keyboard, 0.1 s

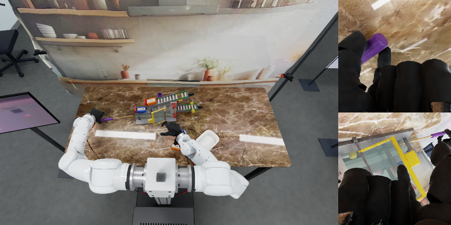R -36 1128 553, -94 34 5, -7 -4 -100, 47, tips -5 -111 212, 8 -175 198, -24 -127 100, -12 -128 91, 9 -120 81. L -524 1224 690, 10 99 1, -12 0 99, 22, tips -27 121 204, -8 141 184, -28 125 101, -16 123 93, 2 118 87. Camera 1264, 0 85 53, 100 0 0

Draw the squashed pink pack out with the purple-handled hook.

R> z3 L> a12 f1 s9 q1 x22
